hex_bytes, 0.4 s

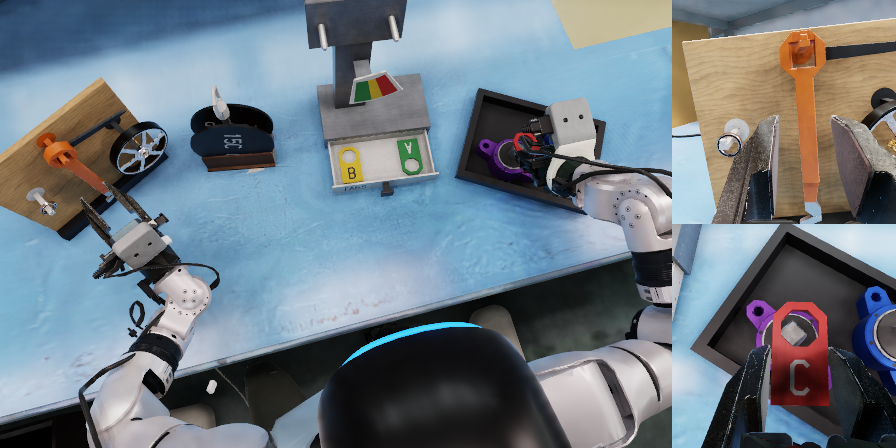R 289 632 292, -14 76 64, 97 -1 22, 33. L -311 580 205, -65 -31 70, 70 10 70, 28. Camera 720, 0 96 28, 100 0 0

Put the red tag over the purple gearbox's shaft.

7E07EB81A8047FA800FFF800800800800800800A6E
